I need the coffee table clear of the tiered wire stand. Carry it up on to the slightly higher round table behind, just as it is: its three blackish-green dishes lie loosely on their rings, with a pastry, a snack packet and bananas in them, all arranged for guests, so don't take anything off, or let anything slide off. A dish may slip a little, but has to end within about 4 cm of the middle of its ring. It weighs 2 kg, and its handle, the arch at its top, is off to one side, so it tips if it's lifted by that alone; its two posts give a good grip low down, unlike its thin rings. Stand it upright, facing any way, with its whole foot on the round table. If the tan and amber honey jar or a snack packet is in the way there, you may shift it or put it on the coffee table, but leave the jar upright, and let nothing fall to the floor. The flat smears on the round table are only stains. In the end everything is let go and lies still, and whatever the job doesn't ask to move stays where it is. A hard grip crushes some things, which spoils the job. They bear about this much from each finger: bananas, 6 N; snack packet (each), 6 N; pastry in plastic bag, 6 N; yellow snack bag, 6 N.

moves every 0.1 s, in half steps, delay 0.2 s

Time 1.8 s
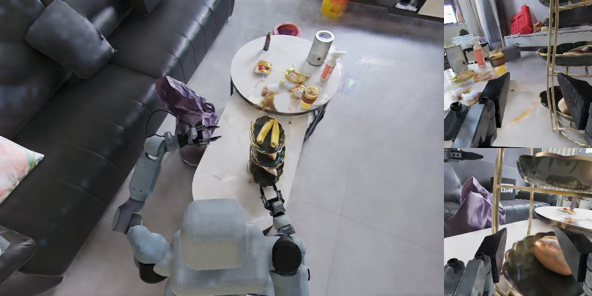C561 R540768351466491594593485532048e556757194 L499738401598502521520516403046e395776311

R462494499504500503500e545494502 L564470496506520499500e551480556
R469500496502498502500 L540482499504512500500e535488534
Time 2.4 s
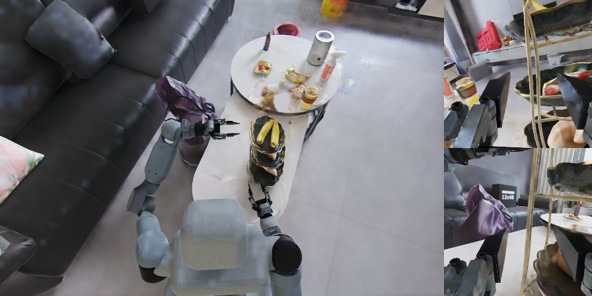C561 R532767351468486594594486530047e559756194 L514731399600501504503521402046e407772325

hold
hold
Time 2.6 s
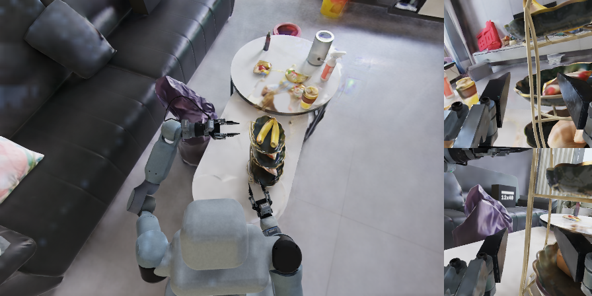C561 R531767351468486594594486530047e560756194 L514731399600501504503521402046e407772325

hold
R497498508 L506500501
R496496517 L512500500
R488488536500500500490e557540533 L529500502500500500495
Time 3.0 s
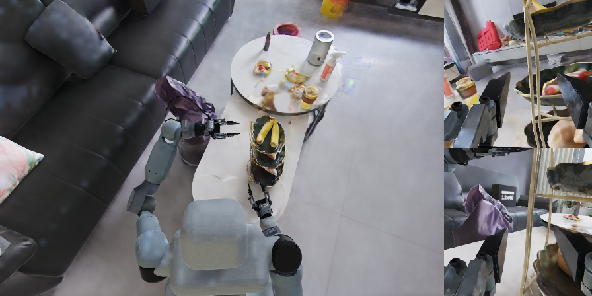C561 R531767351467487594594486531047e560757194 L514731399600501504503521402046e407772325

R482482553498500500490e573558551 L539502503500500500495
R474478554500498500489 L549502502498502500491
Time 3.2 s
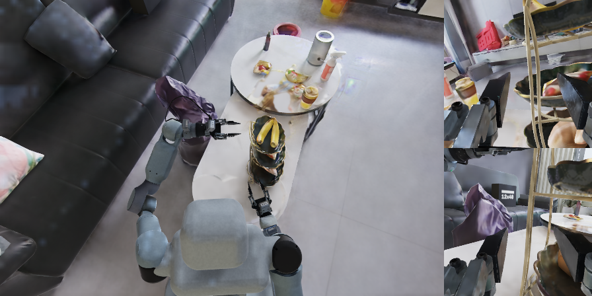C561 R530767356468488594594486530042e566762198 L517732399600501504504521402043e409772326

R478476553502500500494 L551500502498500500494
R482480551502500500493e549562566 L551498502500500500491
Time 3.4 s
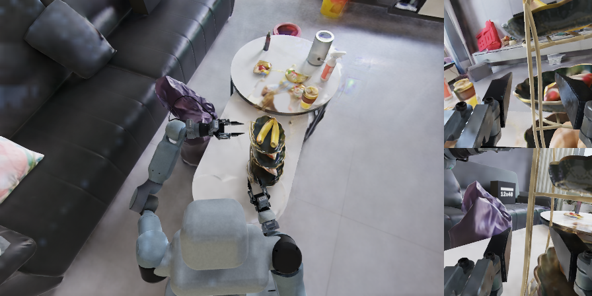C561 R528766360468489594594486531037e568767202 L521732400600501503503521402040e411772326

R484482550502500502495e560556573 L546496498500502500494
R479488543502498500493 L536494501500500500491
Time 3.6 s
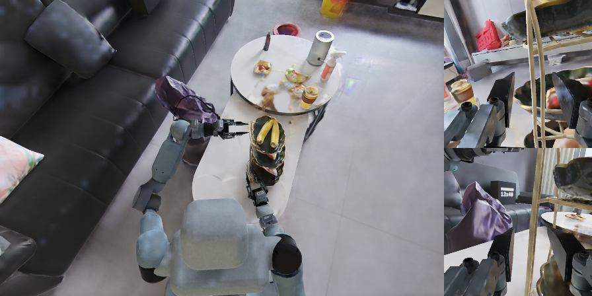C561 R527764367469489594594486530032e574775210 L527732400600501503503521402034e414772328

R485488540502498500495 L529494502500500500494e503486512
R491486525502500500492e521526540 L516492500500500500492e493484511
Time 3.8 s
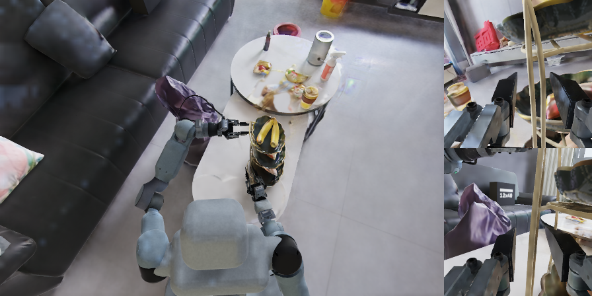C561 R525763370468488594594486530029e575779214 L530731400600501503503521402030e415771329

R496484513502500500494e528510529 L506492499500500502495
R494490503500498500476 L500492500500500502476
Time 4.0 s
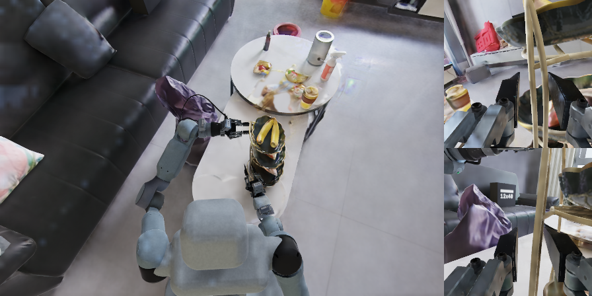C561 R525762373468488594594486530025e577782218 L532730400600501503503521402025e415770330

R498494502500500500478 L500494500500500500478
R500496500500500500489 L500498498500500500488
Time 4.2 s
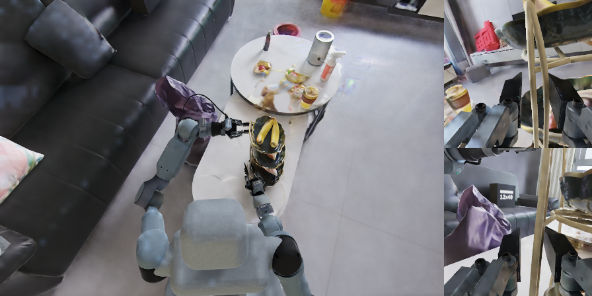C561 R524761373468488594594486531012e579782220 L532730400600501503503521402013e415770330

R500496500500500500491 L501500496500500500492
R500498500500500500491 L501500496500500500492
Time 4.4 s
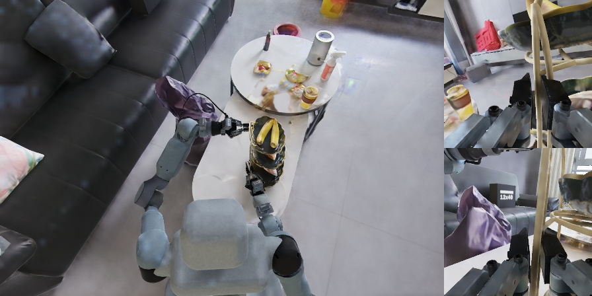C561 R524761374468488594594486530010e579782220 L532730400600501503503521402009e415769330

R500498500500500498491 L501500496500502500492
hold
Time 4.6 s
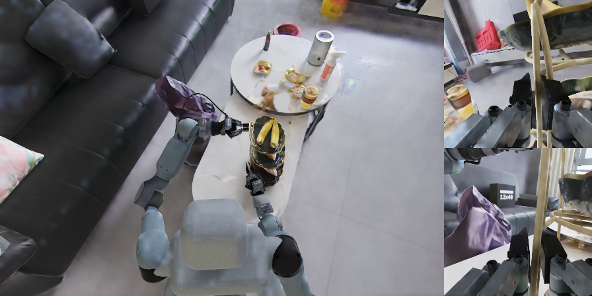C561 R524761373468488594594486530010e579782220 L532730400600501504503520402010e415770330

hold
hold
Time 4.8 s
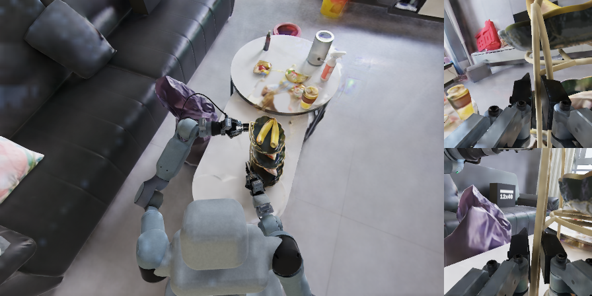C561 R524761373468489594594486530010e579782220 L532730400600501504503520402010e415769330

hold
hold
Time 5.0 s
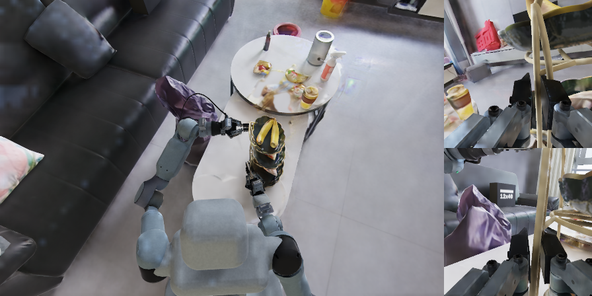C561 R524761373468488594594486531010e579782220 L532730400600501503503520402010e415769331

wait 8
R502494500502500502491 L504498498
R502490500 L506494497500500502492
R506486501 L510490497
R508482501500500504491e515498506 L512486499502500504492
R513480504e517498508 L508484501502496504492e489482509
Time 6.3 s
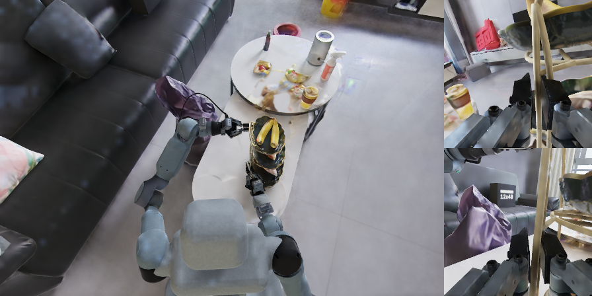C561 R524761374468488594594487531010e580782220 L532730400600502504503520402009e415769331

R515480506504502501491 L502484504502494502492e482484504
R519482510506504499491 L495486507502492500492
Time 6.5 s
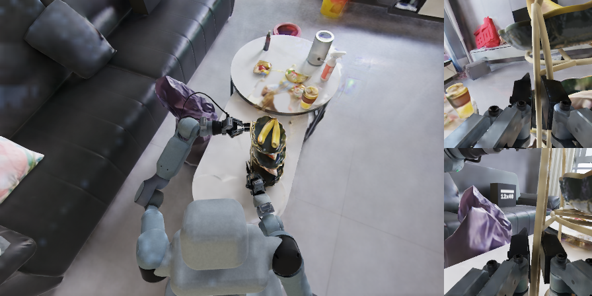C561 R525761374468489594594489531010e581782221 L534729400600504505504520402009e414768331

R524482513506506499491 L491488511502488498492
R529482519506506497491 L486488516502484498492
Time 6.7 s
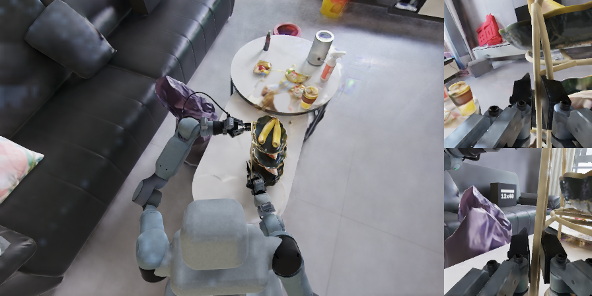C561 R526761374468489594594488531010e581782221 L534729401600505507506520402009e413767331

R531480520506506497491 L482488518502482498492
R535480524506506497491 L480486519502482498492
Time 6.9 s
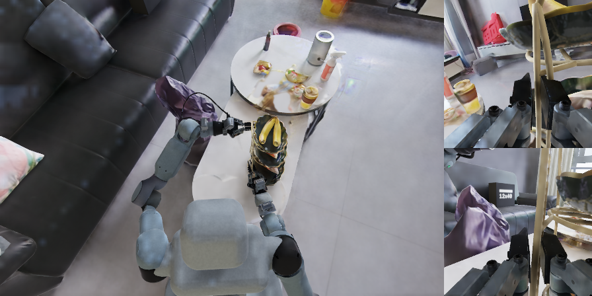C561 R527761376469489594595488530009e581783222 L533729402599505512511520403009e412768330

R536478528506506497491 L478486519502480498492
R538480529508508497492 L478486519502478498492
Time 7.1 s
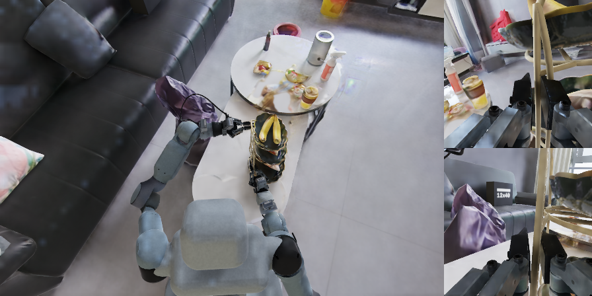C561 R530761378470489595595487529009e582784224 L532729404598505518517520404009e410770328

R538480531508508497492 L478486519502478498492
R539482535506508497492 L478486517504478498492
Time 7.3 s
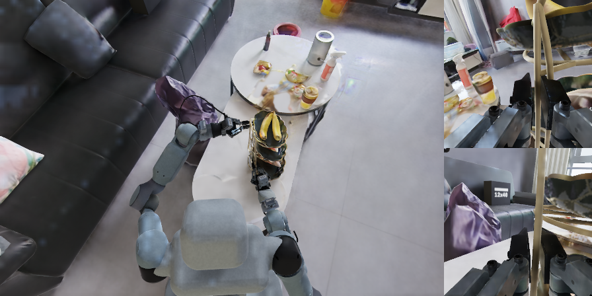C561 R533761381471489595595485527009e582785226 L530729406596505528526520406009e409772326

R539484537505508495492 L478486515504478498492
R537486540505508495492 L479486513502478498492
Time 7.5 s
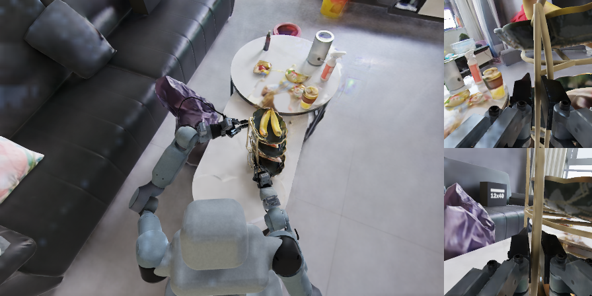C561 R536760384473488595595485525009e582787229 L529729408594505534532521408009e408773324

R537486540503506496492 L481486512502478498492
R539486541503508496492 L483486508504478498492e488508485
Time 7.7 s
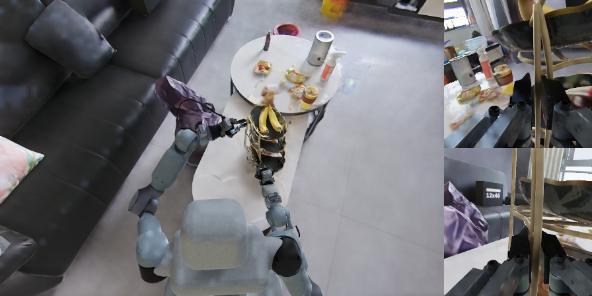C561 R538760387474488596596483524009e583788232 L527729409591505541539521410009e408775322

R536486542505508495492 L483486508504478500492e488506487
R532486542505508495493 L485486506502478500493
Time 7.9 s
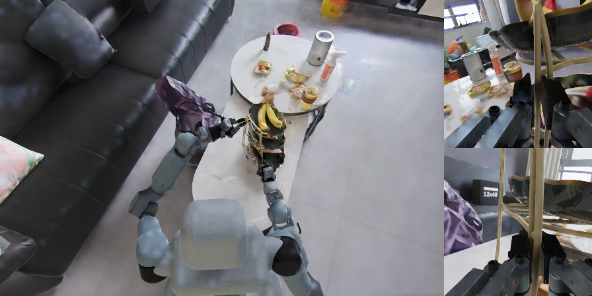C561 R542760392476489596596481522008e584791237 L525729411586505550548521415009e407776320

R534486542505508495493 L487488506502480498493
R531486540506506497493 L490488503504482498493
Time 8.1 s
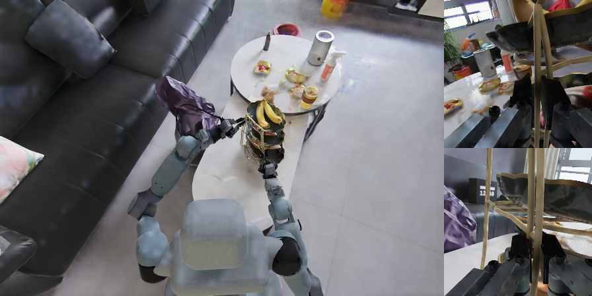C561 R543760395477489597596480521008e584792240 L524729412583505556553521418009e407777319

R527486539506506497493 L490488503502482498493e496500497
R525486535505506495494 L494488501502484498493e490494501
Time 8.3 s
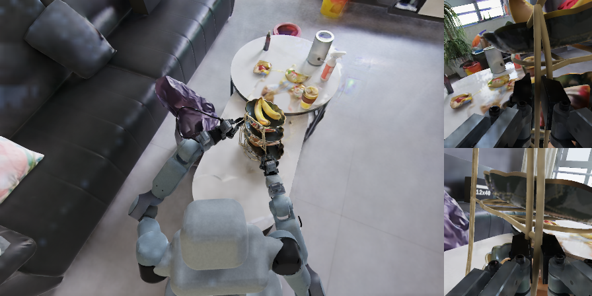C561 R545760399478488597596479519007e584793243 L523729413579505561559521422009e408779318

R518486530504504498494 L494486501504486500493
R513486525504504498494 L496486500504490500493
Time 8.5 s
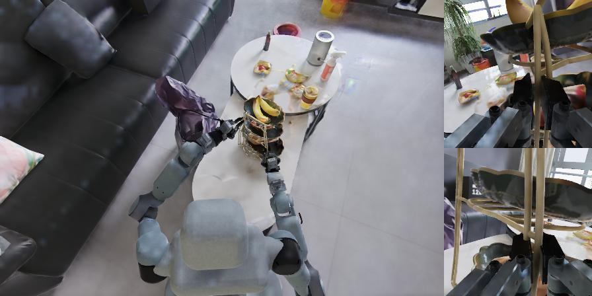C561 R548760403480488597596477517007e585794247 L523729413575505566564521426009e407779318

R513486523504504498494 L496486499502492500493
R510486517 L498486496502494498493e489488505
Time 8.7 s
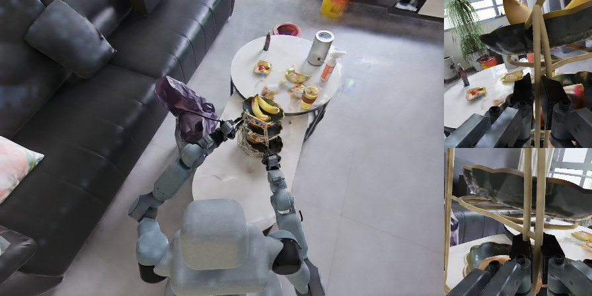C561 R549760405480488597596477517007e585795250 L522729414572505570567521429009e408779318

R509486511 L500486496504496498493e481482508
R507486505 L501486496
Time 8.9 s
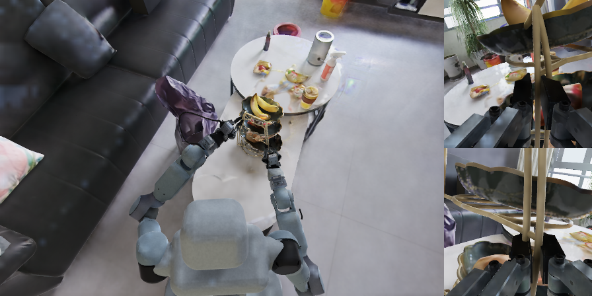C561 R549760407481488597596476516008e585795251 L522729414570505571569520430009e407778318

R504486501 L501486496
R504486501 L500486498
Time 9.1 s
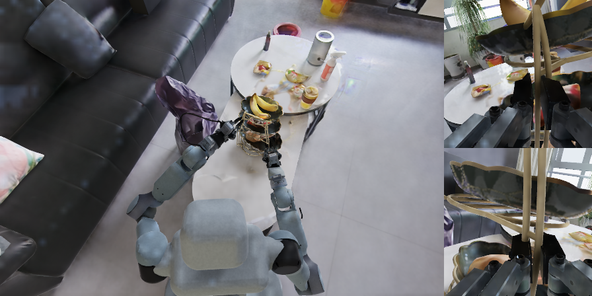C561 R549760407481488597596476516008e585796251 L522729414570505571569521431009e406777318

R504486501 L500486498
R502486500 L500486498
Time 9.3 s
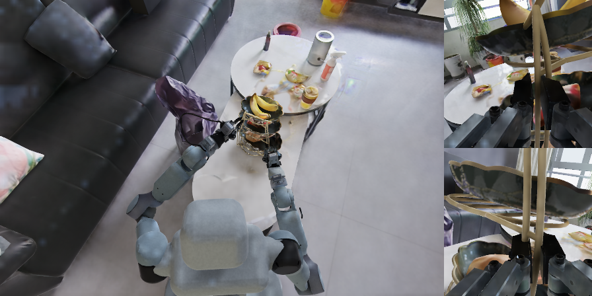C561 R550760407481488597596476516008e585796252 L522729414570505571569522431009e406777319

R502486500 L500486498
R502488500 L500488498
R502488500 L500490498
R500490498 L498492500
